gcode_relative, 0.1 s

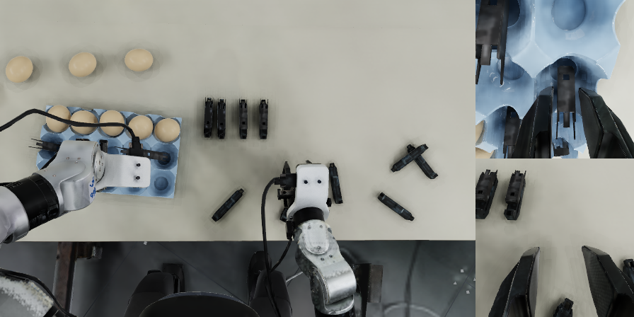R 280 -153 38, 83 3 -55, 4 -100 0, 33. L 258 181 34, 2 3 -100, -100 2 -1, 21. Camera 152 -2 864, 17 -6 -98, 0 -100 6

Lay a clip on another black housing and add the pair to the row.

T1 G91 G1 X-3.1 Y-5.3 Z0.8 A-0.1 B-0.1 C0.2 S33.3
T2 G91 G1 X0.0 Y0.0 Z0.0 A0.0 B0.0 C0.0 S17.0
